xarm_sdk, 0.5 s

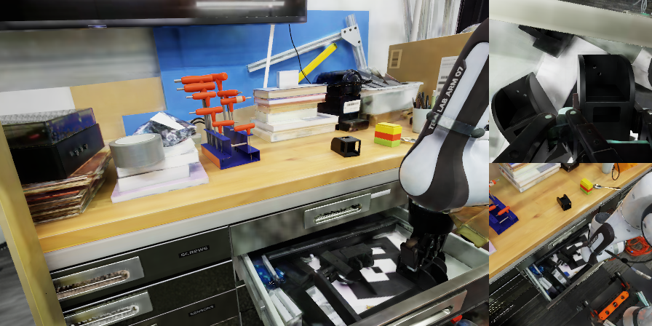R 397 -72 142, -2 0 -100, -21 98 1, 45. Camera 98 383 576, 91 -23 -34, -27 -96 -8
arm.set_servo_cartesian([396.8, -71.9, 142.1, 179.5, -1.2, -168.1])
arm.set_gripper_position(437)

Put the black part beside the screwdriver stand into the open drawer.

arm.set_servo_cartesian([399.3, -73.7, 130.2, 180.1, -0.2, -169.1])
arm.set_gripper_position(57)
